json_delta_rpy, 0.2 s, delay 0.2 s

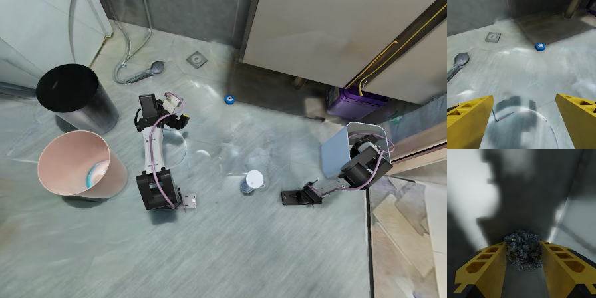R 149 -564 27, -15 -25 -96, -12 -96 26, 46. L 369 293 197, 63 -44 -64, -58 -81 -1, 93. Camera -119 185 1045, 34 -10 -93, -4 -99 10

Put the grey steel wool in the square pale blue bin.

{"right": {"grip": 0.27}, "left": {"grip": 1.00}}
